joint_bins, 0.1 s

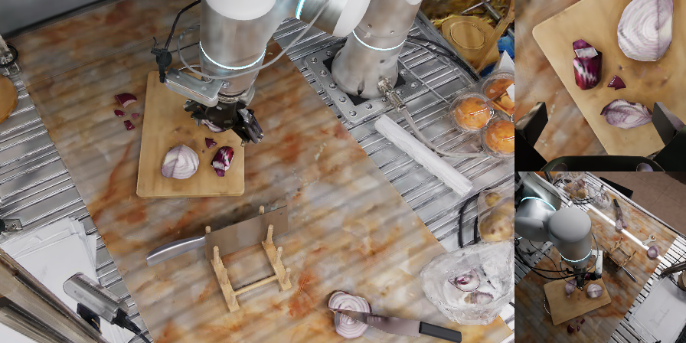R joints 21 -5 4 141 -13 55 -3, 418 50 110, 4 -12 -99, 62 -78 12, 96. Camera 642 543 999, -25 -38 -89, -88 48 4

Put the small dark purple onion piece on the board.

127 132 128 123 142 120 115 255
